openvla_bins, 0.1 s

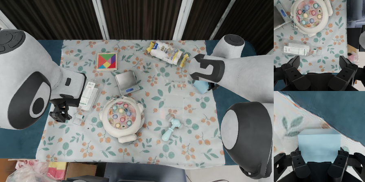R 354 -40 900, 3 43 90, 52 76 -38, 62. L -223 47 593, 2 41 91, -13 91 -40, 85. Camera 857, -2 -41 -91

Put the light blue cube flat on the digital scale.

127 126 123 128 128 128 64 128 128 128 128 128 128 255
